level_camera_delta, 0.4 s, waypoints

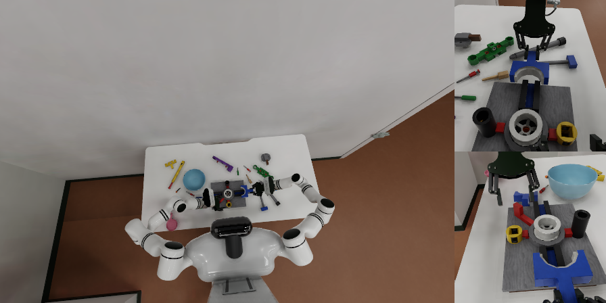R 146 1304 232, -70 71 -5, -7 0 100, 18. L -45 1281 154, 65 75 12, 18 0 -98, 57. Camera 1396, -1 93 36, 100 1 0

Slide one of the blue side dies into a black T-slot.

R496509498500499501482 L500500500500500500501
